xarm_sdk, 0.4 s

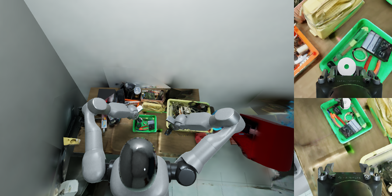R 367 -207 154, 13 23 -96, 87 -50 0, 71. L 499 28 52, 16 -19 -97, -77 -64 0, 49. Camera -91 -21 1475, 51 -1 -86, 0 -100 2
right.set_servo_cartesian([366.5, -207.1, 153.6, 179.9, -15.3, 60.1])
right.set_gripper_position(592)
left.set_servo_cartesian([498.6, 27.7, 52.2, -179.8, -14.6, -50.3])
left.set_gripper_position(408)

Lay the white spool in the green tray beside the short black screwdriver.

right.set_servo_cartesian([359.9, -211.8, 153.4, 179.9, -15.3, 58.6])
right.set_gripper_position(598)
left.set_servo_cartesian([502.3, 23.6, 50.7, -179.9, -14.6, -50.2])
left.set_gripper_position(290)
